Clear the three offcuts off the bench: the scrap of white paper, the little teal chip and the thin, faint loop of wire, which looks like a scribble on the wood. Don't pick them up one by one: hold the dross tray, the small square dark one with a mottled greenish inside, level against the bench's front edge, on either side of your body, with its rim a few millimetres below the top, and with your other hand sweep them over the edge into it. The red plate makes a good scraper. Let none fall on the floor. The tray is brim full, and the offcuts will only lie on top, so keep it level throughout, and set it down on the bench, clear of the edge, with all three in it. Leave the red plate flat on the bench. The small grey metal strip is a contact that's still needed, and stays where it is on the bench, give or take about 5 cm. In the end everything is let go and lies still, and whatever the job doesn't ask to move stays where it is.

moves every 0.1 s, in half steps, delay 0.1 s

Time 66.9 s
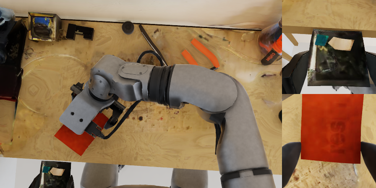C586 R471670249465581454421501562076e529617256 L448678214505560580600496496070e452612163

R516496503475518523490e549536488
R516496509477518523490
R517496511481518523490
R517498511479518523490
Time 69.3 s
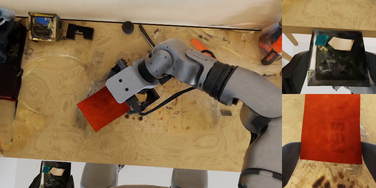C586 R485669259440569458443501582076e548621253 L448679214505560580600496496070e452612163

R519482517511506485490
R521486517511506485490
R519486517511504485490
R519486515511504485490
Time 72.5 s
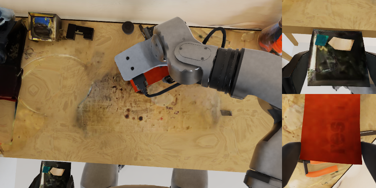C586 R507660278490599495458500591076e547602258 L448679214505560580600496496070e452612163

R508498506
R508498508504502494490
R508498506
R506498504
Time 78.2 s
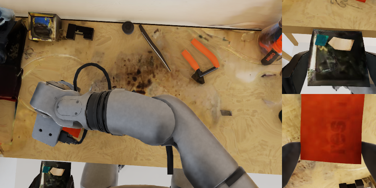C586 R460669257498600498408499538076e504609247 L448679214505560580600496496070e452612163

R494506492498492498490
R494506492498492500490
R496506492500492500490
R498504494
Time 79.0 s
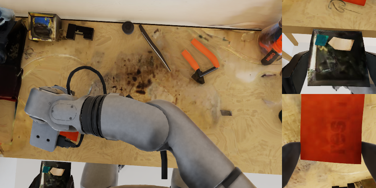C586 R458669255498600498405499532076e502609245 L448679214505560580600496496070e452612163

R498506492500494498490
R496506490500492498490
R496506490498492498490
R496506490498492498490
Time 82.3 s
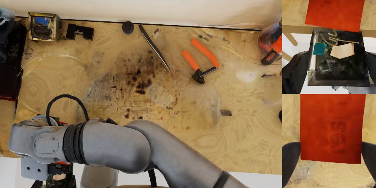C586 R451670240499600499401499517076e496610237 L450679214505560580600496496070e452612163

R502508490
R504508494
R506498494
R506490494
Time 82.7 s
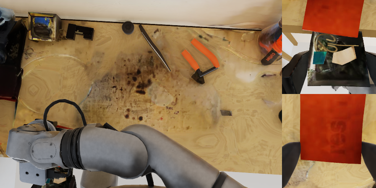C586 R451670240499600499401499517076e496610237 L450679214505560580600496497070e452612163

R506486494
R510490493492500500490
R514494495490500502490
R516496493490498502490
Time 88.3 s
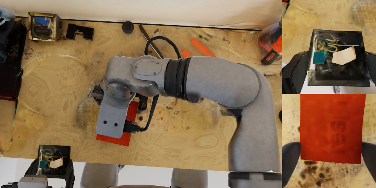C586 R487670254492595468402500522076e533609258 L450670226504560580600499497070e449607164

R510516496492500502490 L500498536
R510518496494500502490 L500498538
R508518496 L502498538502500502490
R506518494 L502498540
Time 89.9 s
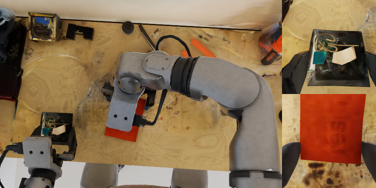C586 R490676256492594466403500522076e534613258 L451671243502561579600500497070e442619170

R498502490 L501496522
R498502492 L501496518
R500502492 L501498516
R498502492 L501500512
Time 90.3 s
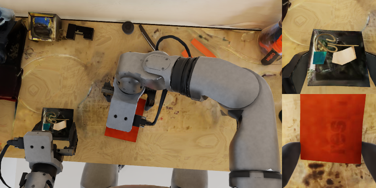C586 R490676255492594466402500522076e534613258 L451671245502561580600500497070e442621172

R500502492 L501502512
R498502492 L501502512
R498502492 L501500512
R498502492 L501500512
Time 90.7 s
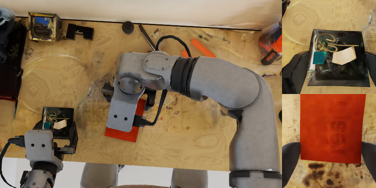C586 R490676255492594466402500522076e534613258 L450673245502561579600500497070e442622172

R500502494 L503500512
R500502494 L503500512
R500502494 L503500512
R500502494 L503498512
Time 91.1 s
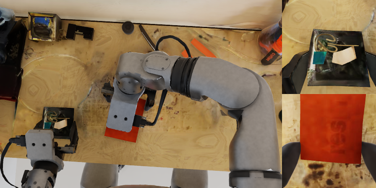C586 R490676255492594466402500522076e534613258 L450674246502561579600500497070e442623173

R498502494 L503500512
R498502496 L502502510
R498502496 L502502508
R500500496 L502502506
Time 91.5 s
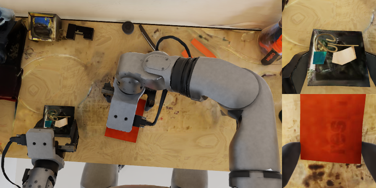C586 R490676255492593465402500522076e534613258 L451674247503559580600500497070e442624173

R500500496 L502502504
R498500496 L502502504
R498500496 L502502504
R498500496 L502502504
R498500496 L502502504
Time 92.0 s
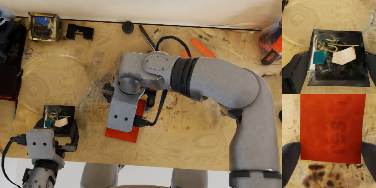C586 R490676255492593465402500522076e534613258 L451674247503559581600500497070e442624173

R498500496
R498500496
R498500496
R498500496
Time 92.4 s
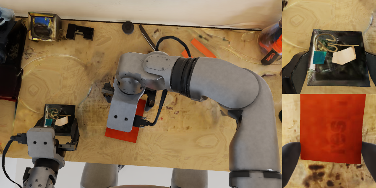C586 R490676255492593465402500522076e534613258 L451674247503559581600500496070e442624174

hold
R500500498498500500514 L500500500500500502514
R500500498498502500508 L500500500500500502512
R500500498498500500506 L500498500500500500510
L502490506
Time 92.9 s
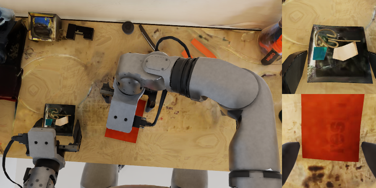C586 R490676255492593464402500522081e534613258 L451676246502561579600501496080e442625174

L502490506
L502490506
L502490506
R500488502 L502478504510500498500
R502476504 L500466502514500499500
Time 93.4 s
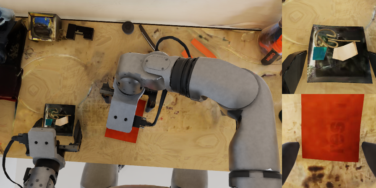C586 R490676255492593464402500522081e534612258 L451675246502560580600501496081e443624173

R500466506 L500460502516500499500
R498464508 L500460502516500501500
R498464508 L500460500520500499500
R498464510 L500460498524500499500
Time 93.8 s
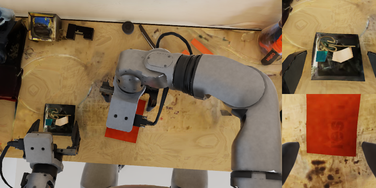C586 R491671255492593464402500522081e535610258 L451670246502554584600501497081e444621171

R498464510 L500460498524500499500
R497464512 L498462496524500501500
R499464514 L498462494524502501500
R498474510 L498474496518502501500
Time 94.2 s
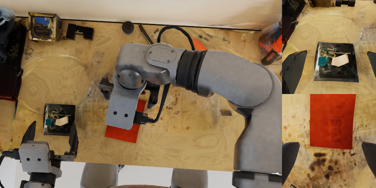C586 R491666257492593464402501522081e536607259 L451663245502542591600500497081e446619168

R496484506 L498486498510500500500
R496492504 L500494500
R496492504
R496492504
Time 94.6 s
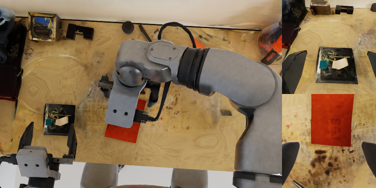C586 R491665257492593463402500522081e536606259 L451662245502538592600501497081e447618168

R496492504
R496494506
R496494506
R496494506
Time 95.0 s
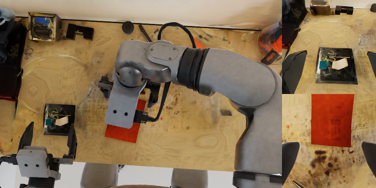C586 R491665257492593463402500521081e536606259 L451662245502538592600501497081e447618168

R498494506
R498494506
R496494506
R498494506
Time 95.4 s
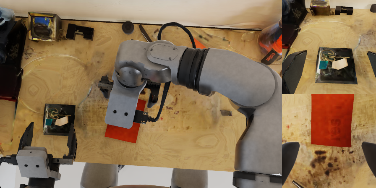C586 R491665257492593463402500522081e536606259 L451662245502538593600501497081e447618167

R498494506
R498494506
R498494506
R496494506
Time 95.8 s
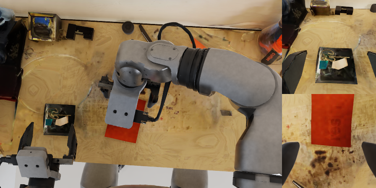C586 R491665257492593463402500522081e536606259 L451662245502538593600501497081e447618167

R496494504
R496494504
R498494504
R498496504
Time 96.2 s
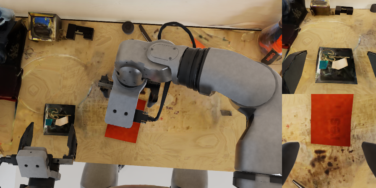C586 R491665257492593463402500522081e536606259 L451662245502538593600501497081e447618167

R498496504
R498496504
done
